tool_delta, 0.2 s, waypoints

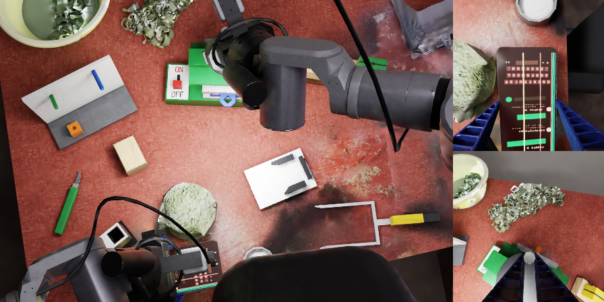R -1 950 445, -32 70 65, 90 0 44, 16. L -92 1085 25, 38 92 8, 20 0 -98, 86. Camera 1120, 0 97 23, 100 0 0

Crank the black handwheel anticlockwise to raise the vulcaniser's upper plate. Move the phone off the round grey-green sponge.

R500498500500500500485 L498501505500500500459
